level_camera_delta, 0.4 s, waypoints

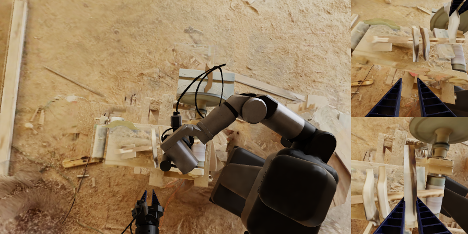R 18 1035 82, 0 95 32, 100 -2 6, 20. L -105 1038 -148, -4 60 80, 99 -10 12, 30. Camera 1172, 0 99 16, 100 0 0

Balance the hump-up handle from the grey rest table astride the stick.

R469556468482494501480 L500500500500500500499
